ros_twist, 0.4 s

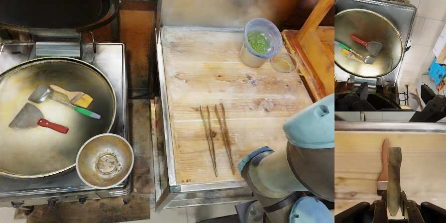R 237 -656 154, 13 -1 -99, 14 99 0, 23. L 376 476 493, 50 1 -87, -1 100 0, 87. Camera 79 1 830, 45 -21 -87, -23 -97 12

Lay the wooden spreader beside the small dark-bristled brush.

right_twist: {linear: {x: -0.047, y: -0.132, z: -0.111}, angular: {x: -0.01, y: -0.02, z: -0.01}}
right_gripper: {position: 0.000}
left_twist: {linear: {x: 0.000, y: 0.000, z: 0.000}, angular: {x: 0.00, y: 0.00, z: 0.00}}
left_gripper: {position: 0.088}
